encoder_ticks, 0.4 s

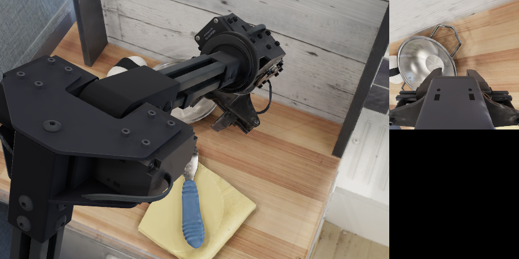R joints -8 27 9 27 52 -7, 373 6 36, 11 35 -93, -27 -89 -36, 33. Camera 5 -141 605, 49 22 -84, 41 -91 0
1961,2356,2156,2359,2634,1963,33

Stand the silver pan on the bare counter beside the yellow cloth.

1964,2365,2164,2367,2612,1953,0
